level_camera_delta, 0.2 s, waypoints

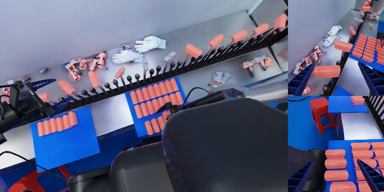R 86 730 38, -73 64 -24, -31 0 95, 101. L -328 546 157, 63 47 62, 72 -7 -69, 102. Camera 843, 0 97 24, 100 0 0

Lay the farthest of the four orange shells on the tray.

R500500500500500500501 L547492532500519503500
